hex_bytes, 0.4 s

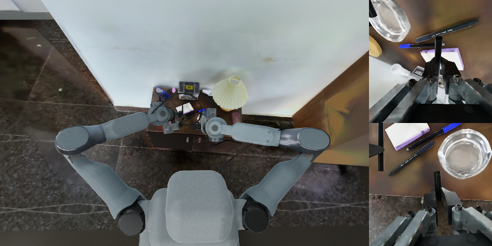R 92 1031 439, -17 90 40, 98 17 4, 11. L -7 1031 511, 36 83 42, -92 40 -1, 8. Camera 1114, 1 91 41, 100 -1 0

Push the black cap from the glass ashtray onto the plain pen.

6936247E4B1B8059CEFFF8CC679892B5E817679FFF
